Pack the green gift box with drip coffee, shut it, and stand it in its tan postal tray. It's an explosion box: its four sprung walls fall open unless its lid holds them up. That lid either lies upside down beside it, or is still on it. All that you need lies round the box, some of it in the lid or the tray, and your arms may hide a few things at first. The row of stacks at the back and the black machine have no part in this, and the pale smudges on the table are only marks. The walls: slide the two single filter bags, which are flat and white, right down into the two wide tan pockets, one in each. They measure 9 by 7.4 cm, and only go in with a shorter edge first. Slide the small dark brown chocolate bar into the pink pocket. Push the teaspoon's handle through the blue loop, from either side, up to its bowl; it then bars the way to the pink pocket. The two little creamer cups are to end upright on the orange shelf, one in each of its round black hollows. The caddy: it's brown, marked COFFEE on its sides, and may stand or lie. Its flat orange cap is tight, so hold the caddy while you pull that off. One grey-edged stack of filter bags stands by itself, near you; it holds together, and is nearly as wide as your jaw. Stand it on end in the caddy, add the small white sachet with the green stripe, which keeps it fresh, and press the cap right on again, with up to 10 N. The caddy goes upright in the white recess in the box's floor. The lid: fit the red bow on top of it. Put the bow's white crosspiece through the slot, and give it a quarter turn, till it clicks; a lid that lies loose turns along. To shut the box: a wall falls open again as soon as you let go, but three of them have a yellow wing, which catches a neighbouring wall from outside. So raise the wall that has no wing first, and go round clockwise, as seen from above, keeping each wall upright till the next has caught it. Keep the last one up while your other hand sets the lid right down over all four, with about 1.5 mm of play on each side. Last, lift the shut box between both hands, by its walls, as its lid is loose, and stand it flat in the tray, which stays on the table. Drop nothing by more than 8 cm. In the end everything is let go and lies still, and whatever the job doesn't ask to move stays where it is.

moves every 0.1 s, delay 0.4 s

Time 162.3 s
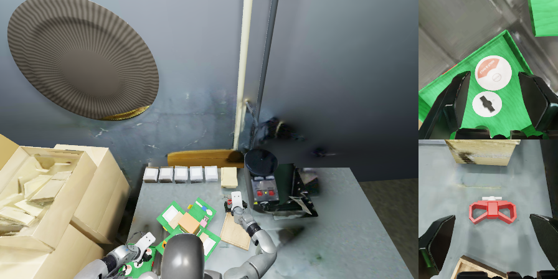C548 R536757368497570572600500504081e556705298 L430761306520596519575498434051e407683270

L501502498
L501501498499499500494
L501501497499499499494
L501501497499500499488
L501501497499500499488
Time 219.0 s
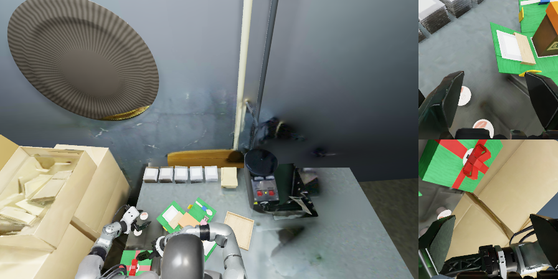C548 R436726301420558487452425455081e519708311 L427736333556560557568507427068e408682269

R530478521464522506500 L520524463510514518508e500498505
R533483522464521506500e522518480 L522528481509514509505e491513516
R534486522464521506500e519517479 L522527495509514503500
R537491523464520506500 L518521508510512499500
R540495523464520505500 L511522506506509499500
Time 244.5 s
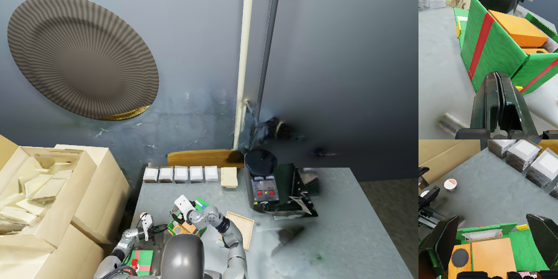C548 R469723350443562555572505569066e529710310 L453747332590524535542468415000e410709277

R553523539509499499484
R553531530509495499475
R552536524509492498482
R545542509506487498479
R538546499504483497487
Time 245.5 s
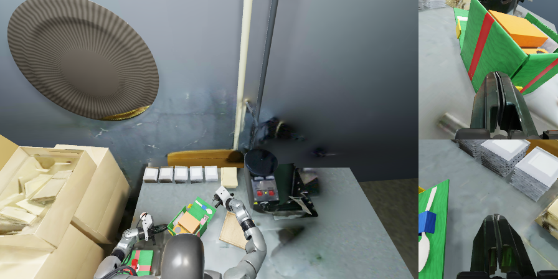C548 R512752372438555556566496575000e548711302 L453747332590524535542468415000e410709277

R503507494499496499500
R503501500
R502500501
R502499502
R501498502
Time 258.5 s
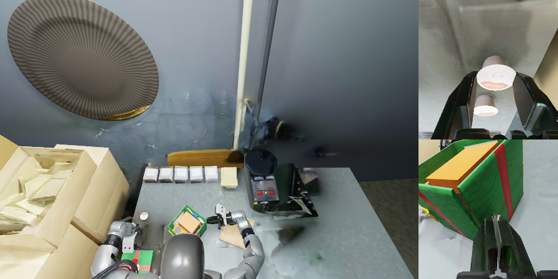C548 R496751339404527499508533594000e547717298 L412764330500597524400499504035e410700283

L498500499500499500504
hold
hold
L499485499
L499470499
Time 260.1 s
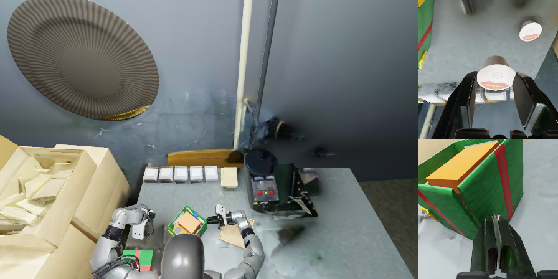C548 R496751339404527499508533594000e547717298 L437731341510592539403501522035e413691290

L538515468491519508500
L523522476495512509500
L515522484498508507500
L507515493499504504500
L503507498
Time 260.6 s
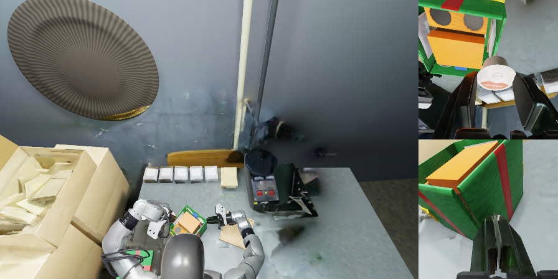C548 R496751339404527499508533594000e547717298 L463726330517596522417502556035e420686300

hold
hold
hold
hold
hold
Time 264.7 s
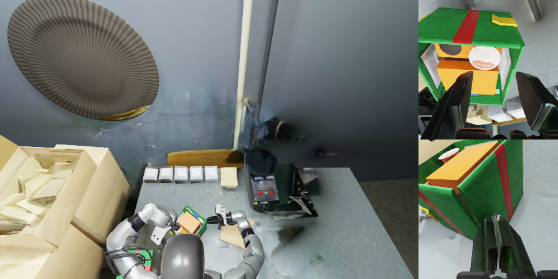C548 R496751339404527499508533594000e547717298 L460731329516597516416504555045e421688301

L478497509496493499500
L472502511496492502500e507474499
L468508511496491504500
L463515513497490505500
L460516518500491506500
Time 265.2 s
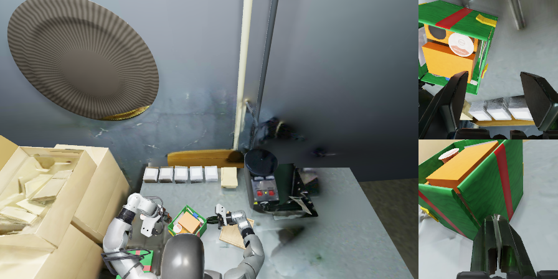C548 R496751339404527499508533594000e547717298 L451725334523597509411517542055e421682300

L451526522503492508500
L445533526507493509500
L446537522509497509500
L451538517509500509500e495513498
L460533512509502506500e494510496
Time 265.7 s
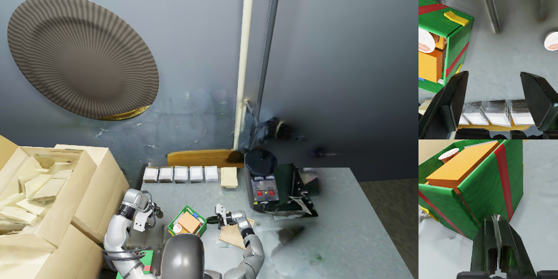C548 R496751339404527499508533594000e547717298 L437732340516598508406513530055e423680301

L465530508508502505500
L477528504506501502500
L484525505504500502500
L490513505503500502500
L494504504
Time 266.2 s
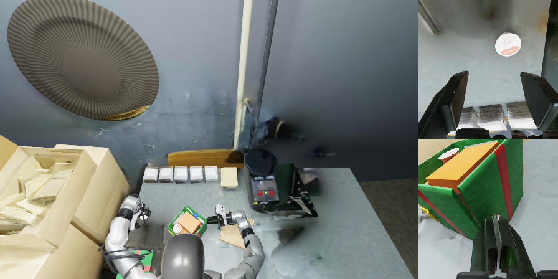C548 R496751339404527499508533594000e547717298 L418749347507598520405501530055e421686301

L493499501
L493499499
L493499499
L493499498
L494499498
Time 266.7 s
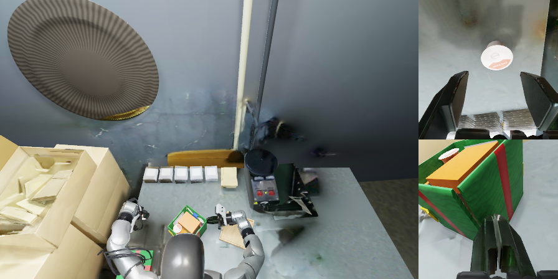C548 R496751339404527499508533594000e547717298 L416756349508597523405500532055e421691301

L494499499
L494499499
L494499499
L495499499
L495499499
L495499499
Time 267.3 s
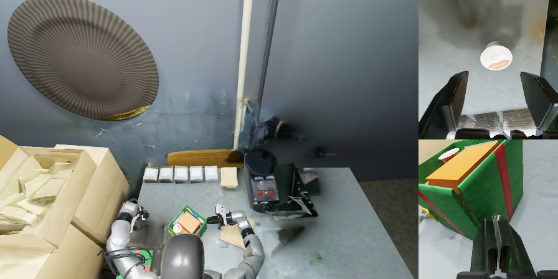C548 R496751339404527499508533594000e547717298 L416756349507597523405500531055e421691301

L495499499
L495499499
L495499499
L495499499
L494505499
L493510499500498502500
L494509500
L497508502
L499508503
L499509502
L499505502
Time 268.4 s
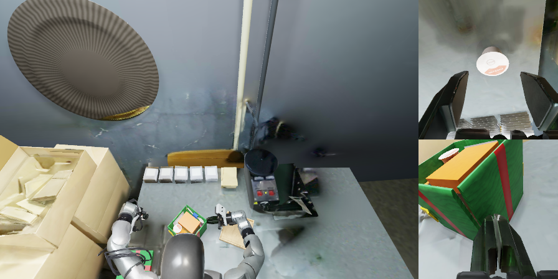C548 R496751339404527499508533594000e547717298 L414759348505597523405498530055e421692302

L499504502e505499504
L499505502e505499504
L499505501
L498505501
L498505501
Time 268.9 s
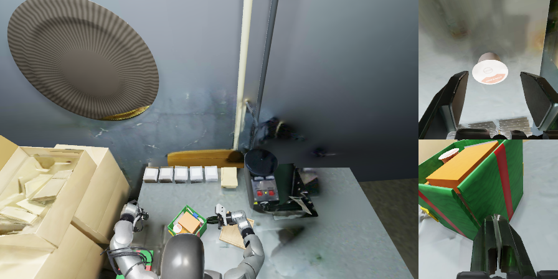C548 R496751339404527499508533594000e547717298 L414762349505597523405498530055e423694303

L498504501
L498501501
L498500500500500501494
L498500499500500501494
L499500499500500501488
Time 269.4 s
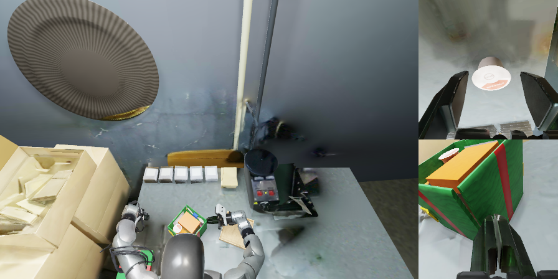C548 R496751339404527499508533594000e547717298 L414764349505597523405498530055e424695304

L498499500500500501488
L498499501500499500488
L498498501500499500488
L497498500500499500488
L497499499500500500488
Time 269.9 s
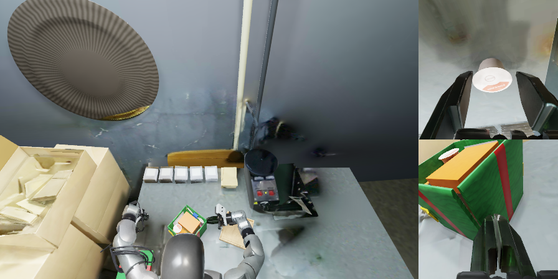C548 R496751339404527499508533594000e547717298 L414765349505597523405498531041e424696304

L497499500500499501494
L497499500500499501494
L497499500500499501494
L498499500500500501504
L498499500
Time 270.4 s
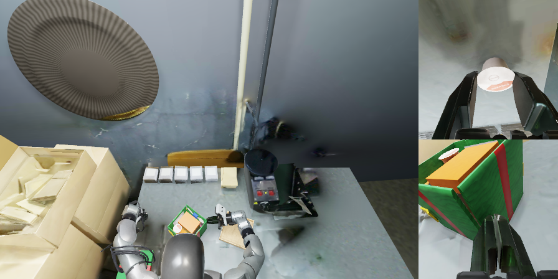C548 R496751339404527499508533594000e547717298 L415764349506597523405498531034e424696304

L498499500
L498499500
L498499500
L498499500
L498499500
L498499500
L498499500
hold
L498499500
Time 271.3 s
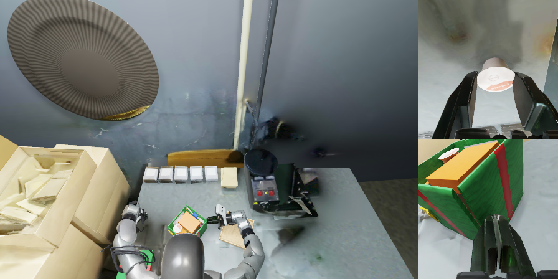C548 R496751339404527499508533594000e547717298 L414764349505597523405498531035e424694304

hold
R499500498 L498484500
R498500497499500501500 L499469501
R498500497 L510463497501502502500
R499500498 L521466492501506505500
R499500498 L536461488503508504500
R499500498 L548454489504509503500
L556450487505508499500
L562450486505507496500
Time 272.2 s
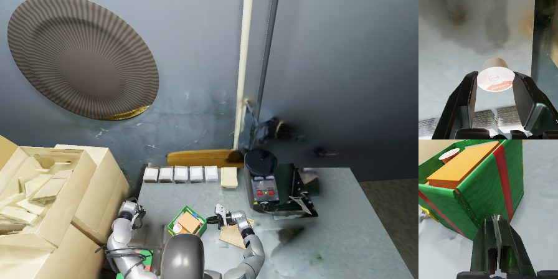C548 R495750339404528499508533594000e547717297 L416750348500596527406491532035e421685300

L565455483504504492500
L568460482503502488500
L571473475501500487500
L574482470499499486500
L569498462494500492500
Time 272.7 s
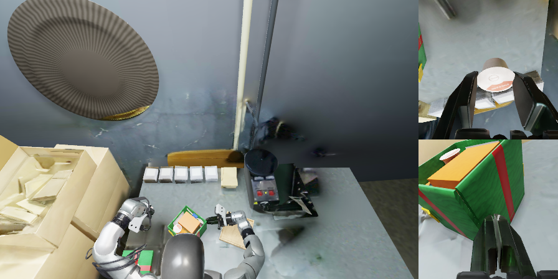C548 R495750339404527499508533594000e547717297 L435730344502594535408488537035e418675293

L563509459491502497500
L549515462490504502500e516502522
L537516467490503504500e518505523
L527515476493503503500
L522515482495503503500
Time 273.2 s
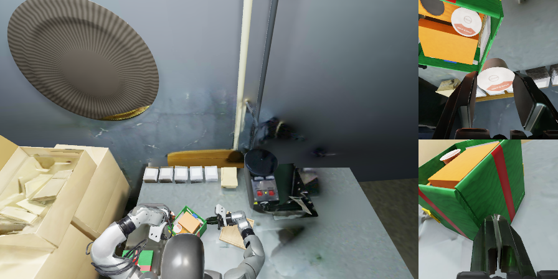C548 R495750339404527499508533594000e547717297 L465725328513594531408500539035e421671295

L513510489497502501500
L507504494
L502501497
L502501498
L503500498
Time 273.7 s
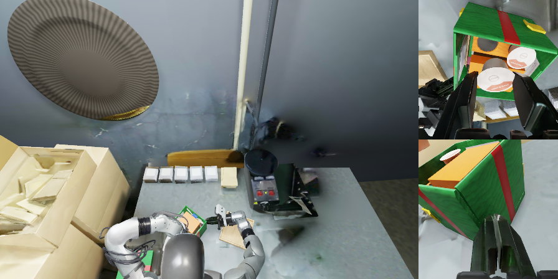C548 R495750339404527499508533594000e547717297 L474731320508597522410498543035e427671301

L503500498
L503500498
L503500498
L503500498
L503500498
L503500498
L502499499
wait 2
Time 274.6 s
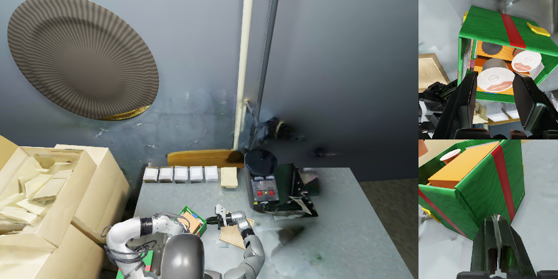C548 R495750339404527499508533594000e547717297 L474731319509597521410499543035e428672302

hold
L501507500501500500500
L500514500502500501500
L499512502
L499512502
L499512501
L500513501
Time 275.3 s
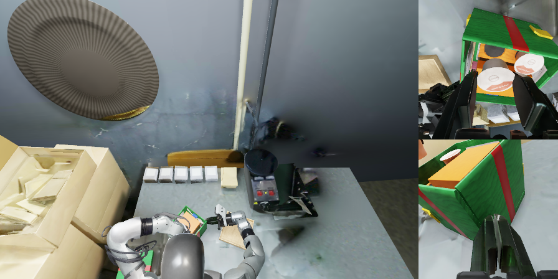C548 R495750339404527499508533594000e547717297 L475733319509597521410499543035e428673303

L500508501
L500507501
L499507501
L499507501
L499507501
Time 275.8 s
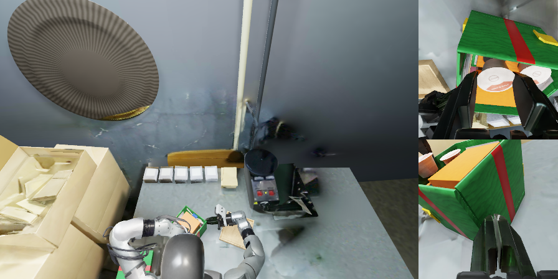C548 R495750339404527499508533594000e547717297 L475738319508597522410498543035e428675304

L500507500
L500507500
L500504501
L500502501
hold
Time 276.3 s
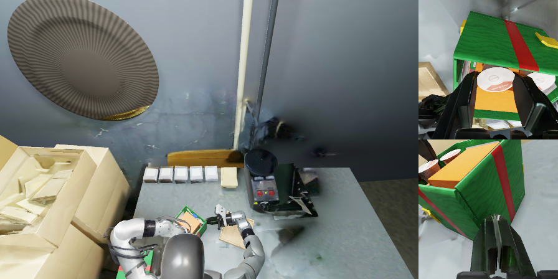C548 R495750339404527499508533594000e547717297 L474741319508597522409498542035e428677305

hold
L500501500500501500514
L499501500500500500508
hold
hold
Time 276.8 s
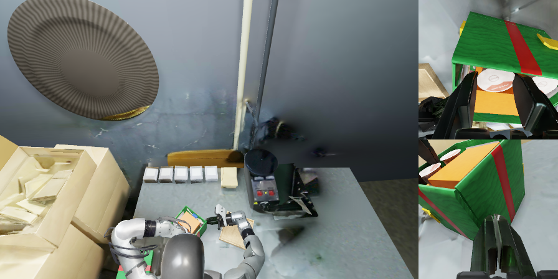C548 R495750339404527499508533594000e547717297 L474742319508597522409498542035e429678305

hold
hold
hold
hold
hold
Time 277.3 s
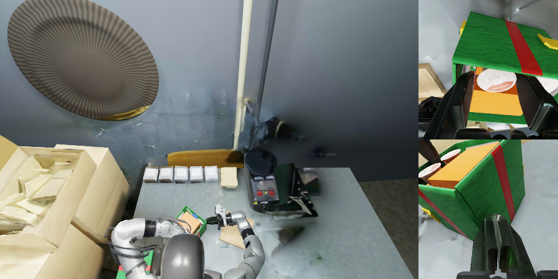C548 R495750339404527499508533594000e547717297 L474742319508597523409498542043e428677304

L499487499
L498474499
L492470497496497499500
L487475494492494497500
L476474493488486495512
L469469492486481494512
L460468491484473493516
L455471489483469492511
L455480488485465491515
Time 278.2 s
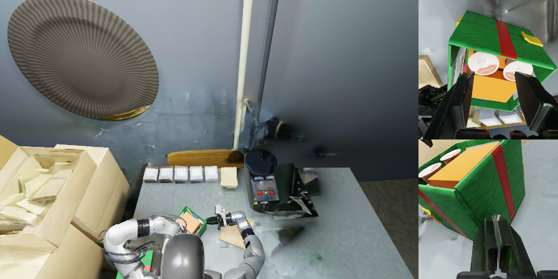C548 R495750339404527499508533594000e547717297 L468731319508598517406502533047e423673298

L457488487487463492510
L459499486489462493513
L461506485491461494509
L462515482492461496505
L463521479492461497500
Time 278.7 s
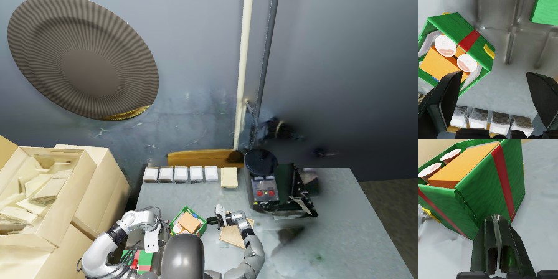C548 R495750339404527499508533594000e547717297 L447720315514599502403514482072e412674281

L463529476491461499500
L463534473491461500500
L470533474492467501500e506499472
L475530477493472502500e507492480
L480521485497479503500
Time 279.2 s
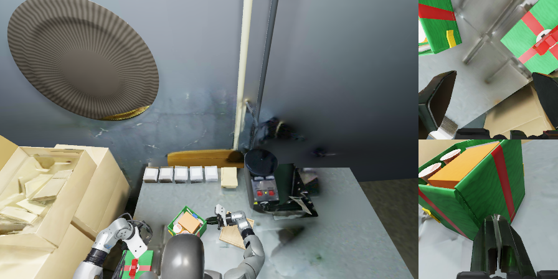C548 R495750339404527499508533594000e547717297 L428727308521598501435515426081e408682264

L483516492501481503500
L484519487498482502500
L485518490499482503500
L488515495501484502500
L488516491499484502500
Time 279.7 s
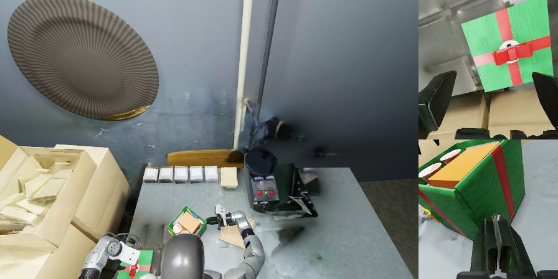C548 R495750339404527499508533594000e547717297 L416743294518598496476501403081e410681254

L496517490498488501500
L503518487497491500500
L505512491498496500500
L503506494
L500503497
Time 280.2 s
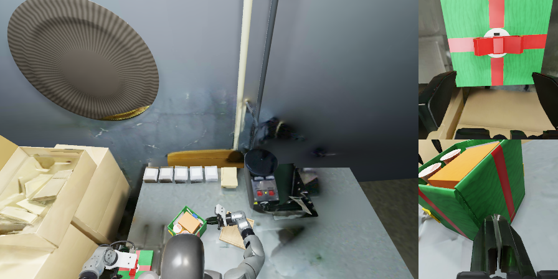C548 R495750339404527499508533594000e547717297 L411749291515599499497499400081e411677254

L500502497
L500501497
L500501497
L499501497
L499501497
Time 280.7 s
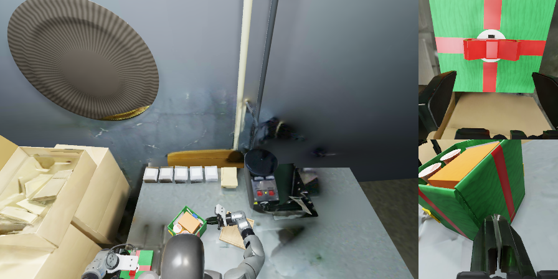C548 R495750339404527499508533594000e547717297 L412752289516599498500498400081e411677255

L500501497
L500501497
L500501497
L499501497
L500501497
L505502498
L511503499
L515504499
L515504500
L510503499
L504502499
hold
L501505499
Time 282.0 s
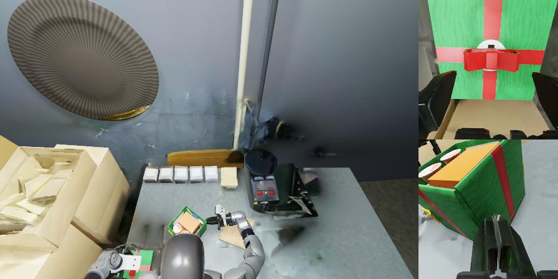C548 R495750339404527499508533594000e547717297 L417753290516599498500498400081e411677255

L501508498
L501510497
L499507496
L499506497
L499507497
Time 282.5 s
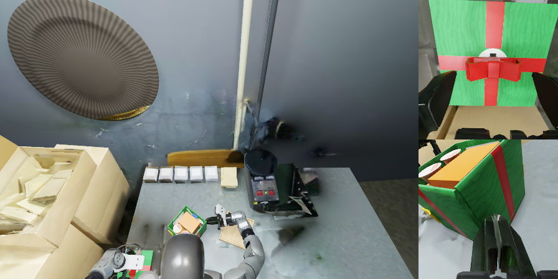C548 R495750339404527499508533594000e547717297 L418754290516599499500499400081e410677256

L500508496
L500508496
L499507496
L499505497
L499503496
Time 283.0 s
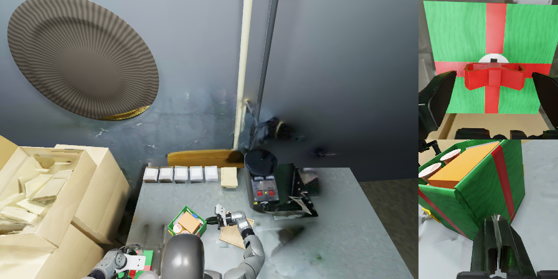C548 R495750339404527499508533594000e547717297 L419757290516599498499498400081e410678258

L500502496499500500460
L499501497499500500460
L499501497499500500460
L500501496499500500460
L500501496499500500460
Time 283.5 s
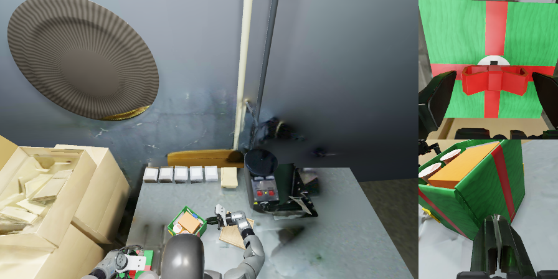C548 R495750339404527499508533594000e547717297 L419759290516599499500499400064e409679259

L500501496499500500460e500496504
L499501496e500496504
hold
hold
L500501498
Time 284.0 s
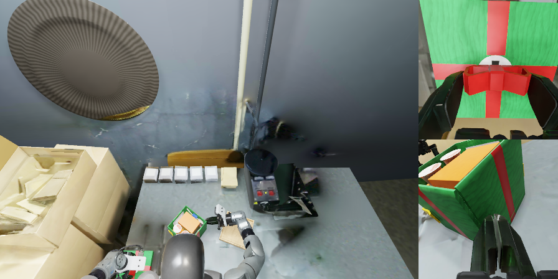C548 R495750339404527499508533594000e547717297 L418759290516599499499500400062e409678259

L500501497
L500501498
L500501498
L500501498
L501501498
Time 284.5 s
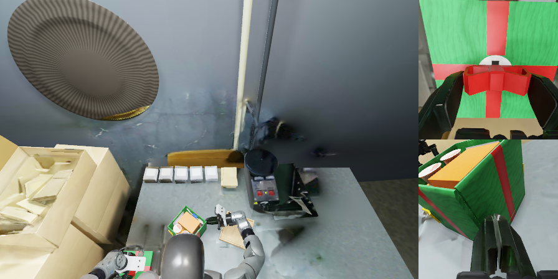C548 R495750339404527499508533594000e547717297 L418759290516599499499499400062e410677259

L500501498
L501501498
L501501498
L501501498
L500488500498501499490
L500476501498503499490
L502470509497511499490
L506471515496517498490
L513461525496524494490
L517449532496527491490
L529441537500523488490
L537440537503517486490
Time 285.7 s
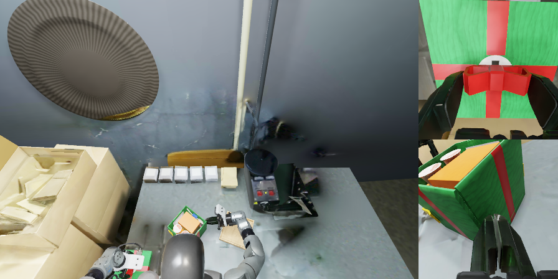C548 R495750339404527499508533594000e547717297 L419751291516598491489493401062e410677259

L547444536506509486490
L552449535507504487490
L558457534508501492490
L561463534508500496490
L563474535508501504490
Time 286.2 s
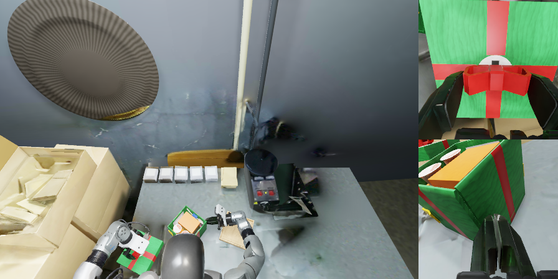C548 R495750339404527499508533594000e547717297 L433728305528594483457496410062e409679269

L561481537508501509490e535496570
L554491536507504516490e549489565
L545495537506504519490
L533500532504504520490
L523505527502504518490
